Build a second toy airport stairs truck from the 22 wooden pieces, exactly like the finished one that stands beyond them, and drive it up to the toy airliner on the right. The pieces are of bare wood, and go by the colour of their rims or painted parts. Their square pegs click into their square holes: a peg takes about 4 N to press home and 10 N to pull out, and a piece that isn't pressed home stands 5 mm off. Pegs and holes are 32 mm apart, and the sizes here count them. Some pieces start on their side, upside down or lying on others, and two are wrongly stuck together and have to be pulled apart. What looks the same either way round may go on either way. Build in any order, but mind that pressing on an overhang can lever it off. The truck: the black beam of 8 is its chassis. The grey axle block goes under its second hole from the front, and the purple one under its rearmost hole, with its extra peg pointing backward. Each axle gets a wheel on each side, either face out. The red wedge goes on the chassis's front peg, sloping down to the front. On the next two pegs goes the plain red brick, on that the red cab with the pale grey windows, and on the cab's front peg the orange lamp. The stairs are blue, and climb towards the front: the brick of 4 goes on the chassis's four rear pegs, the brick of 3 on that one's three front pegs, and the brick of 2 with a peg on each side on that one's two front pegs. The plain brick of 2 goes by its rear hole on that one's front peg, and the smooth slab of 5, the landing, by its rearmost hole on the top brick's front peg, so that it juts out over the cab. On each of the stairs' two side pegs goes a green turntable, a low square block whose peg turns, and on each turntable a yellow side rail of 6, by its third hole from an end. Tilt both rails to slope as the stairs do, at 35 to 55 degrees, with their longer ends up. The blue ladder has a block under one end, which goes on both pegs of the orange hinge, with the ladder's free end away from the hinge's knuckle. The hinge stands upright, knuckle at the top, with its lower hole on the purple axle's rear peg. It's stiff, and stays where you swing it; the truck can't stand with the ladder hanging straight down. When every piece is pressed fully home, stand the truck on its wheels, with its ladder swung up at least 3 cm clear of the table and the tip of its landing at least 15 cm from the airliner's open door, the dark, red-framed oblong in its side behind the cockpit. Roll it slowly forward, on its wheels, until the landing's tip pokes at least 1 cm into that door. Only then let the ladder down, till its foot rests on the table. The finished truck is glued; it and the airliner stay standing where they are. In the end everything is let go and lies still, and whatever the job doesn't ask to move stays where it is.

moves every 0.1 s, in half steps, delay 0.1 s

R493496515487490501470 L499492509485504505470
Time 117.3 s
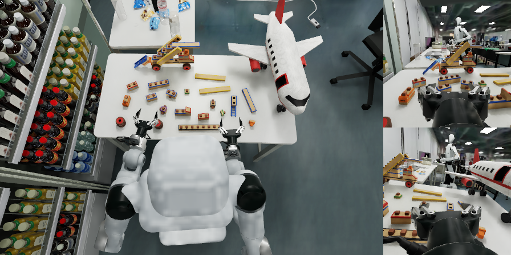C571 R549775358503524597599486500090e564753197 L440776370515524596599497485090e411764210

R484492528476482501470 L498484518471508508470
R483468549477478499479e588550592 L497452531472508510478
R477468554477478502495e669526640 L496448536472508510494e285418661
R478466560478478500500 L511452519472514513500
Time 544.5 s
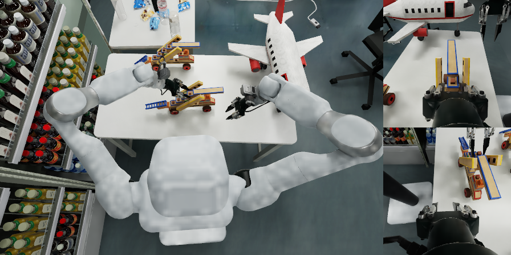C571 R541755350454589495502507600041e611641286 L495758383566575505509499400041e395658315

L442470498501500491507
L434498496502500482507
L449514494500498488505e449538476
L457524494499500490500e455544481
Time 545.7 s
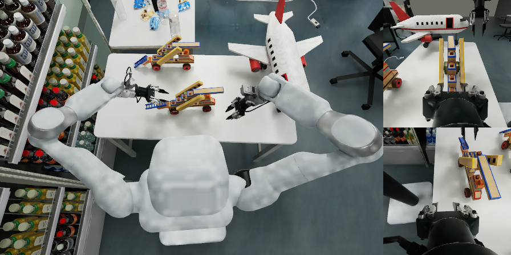C571 R541755350454589495502507600041e611641286 L468767381583555508509500400047e375675304

L509522501e498530506
L508516503500500496500
L508512503
L506512502500500496500
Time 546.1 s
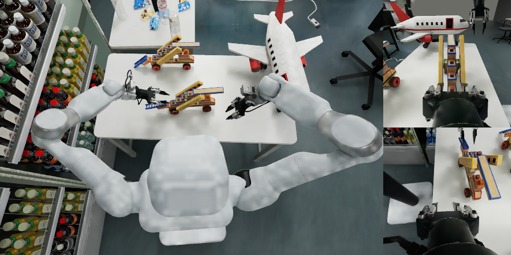C571 R541755350454589495502507600041e611641286 L469771381585552508509499400047e375680305

L509510501
L506512502
L506506502
hold
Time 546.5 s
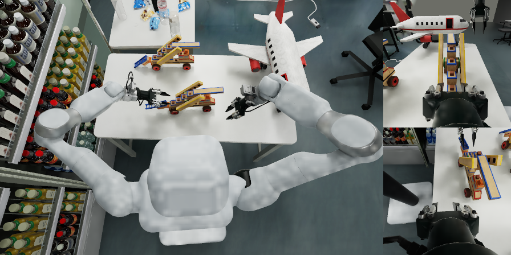C571 R541755350454589495502507600041e611641286 L470773381586551508509499400047e375682307

hold
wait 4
L519510500501500498500
L535518501
L528516497
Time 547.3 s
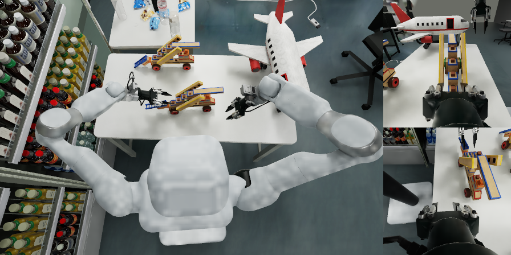C571 R541755350454589495502507600041e611641286 L474775382586550508509500400047e376683308

L523512498
L522512502
L524512499
L519510500
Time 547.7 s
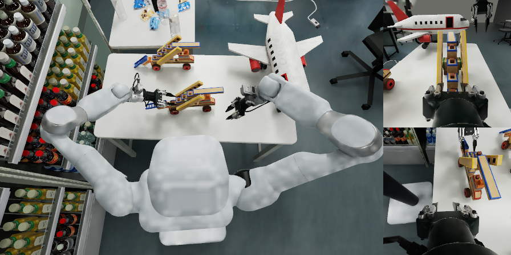C571 R541755350454589495502507600041e611641286 L478777382586550508509500400047e379684311

L514510500
L514508500
L513508501
L513508501e502514504
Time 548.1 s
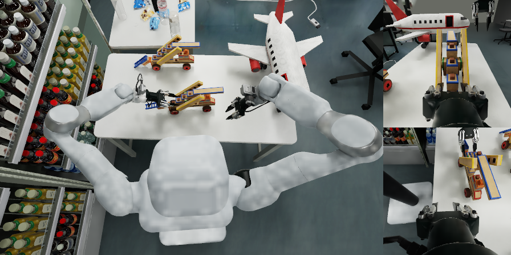C571 R541755350454589495502507600041e611641286 L481779382586550508509500400047e380685312

L512508500e501514503
L504504500500500500494
L500502500500500500494
L498500499500500500488
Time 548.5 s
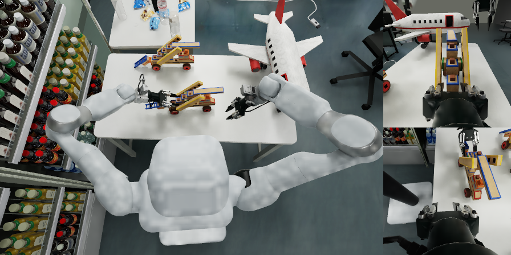C571 R541755350454589495502507600041e611641286 L483780382586550508509500400045e380687313

L498500499500500500488
L498500499500500500488
L498500499500500500488
L498500499500500500488
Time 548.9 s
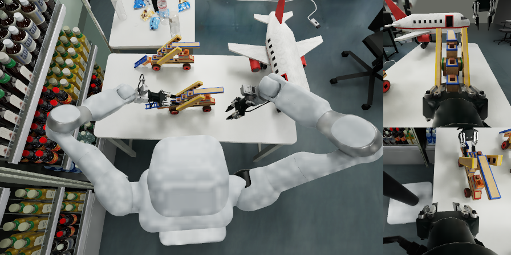C571 R541755350454589495502507600041e611641286 L483780382586550508509500400031e380687313

L500500500500500500488
L500500500500500500494
L500500500500500500494
L500500500500500500494
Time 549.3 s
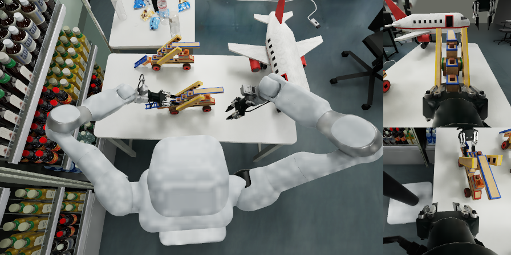C571 R541755350454589495502507600041e611641286 L483780382586550508509500400031e380687313

L500500500500500500504
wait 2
L506502502
L513502501
L524502503
L529502502
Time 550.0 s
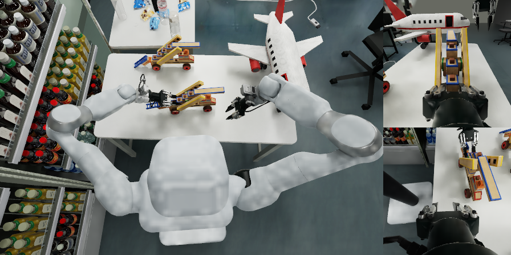C571 R541755350454589495502507600041e611641286 L485780382587549508509500400031e381687314

L531502503
L531502503
L532502502
L532502502
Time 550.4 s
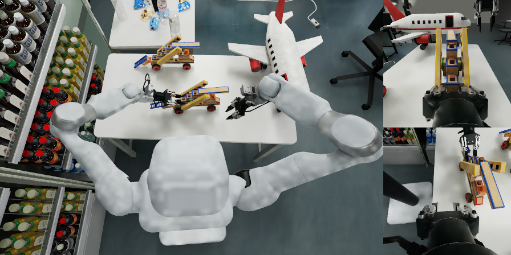C571 R541755350454589495502507600041e611641286 L491780383587549508509500400031e384688316

L532502502
L532502502e509512508
L532502502e509514508
L532502502
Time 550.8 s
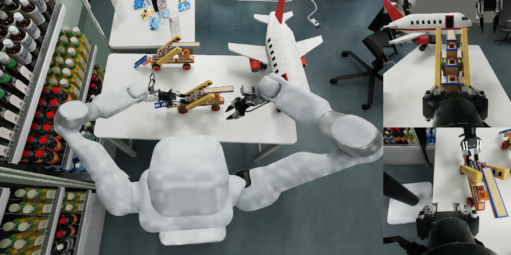C571 R541755350454589495502507600041e611641286 L496780383587550508509500400031e386688318

L533502500
L532502502
L532502502
L533502500
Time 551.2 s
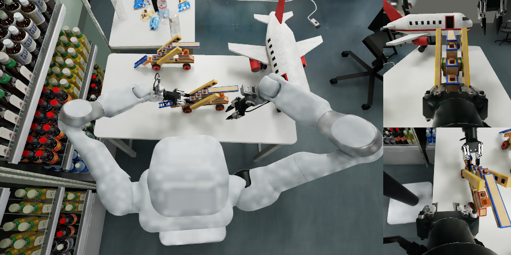C571 R541755350454589495502507600041e611641286 L503780384587549508509500400031e389690321

L533502500
L533502500
L532502502
L531502501e512514508
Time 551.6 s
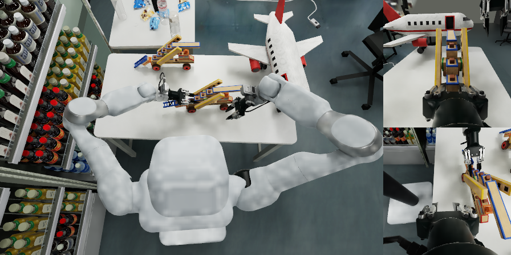C571 R541755350454589495502507600041e611641286 L509780384587549508509500400031e392690323

L531502501e510516506
L533502500
L535502501
L533502500
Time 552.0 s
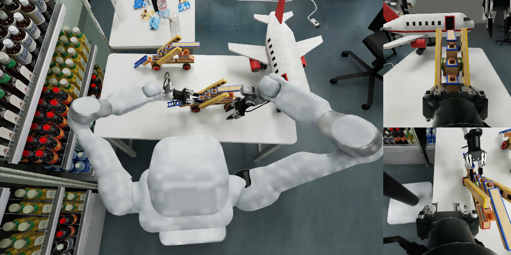C571 R541755350454589495502507600041e611641286 L515780385587549508509500400031e395692325

L532502502
L532502502
L533502500
L533502500
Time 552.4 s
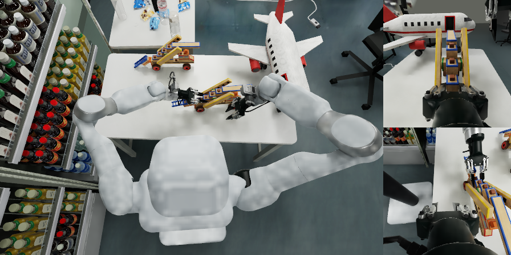C571 R541755350454589495502507600041e611641286 L521780386587549508509500400031e399693327

L533502500
L532502502e515516507
L531502501e513516506
L532502502
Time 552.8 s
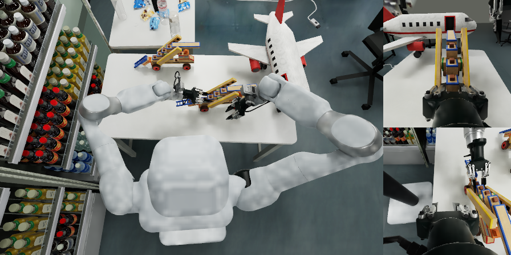C571 R541755350454589495502507600041e611641286 L528780386587550508509500400031e403695329

L533502500
L533502500
L532502502
L533502500
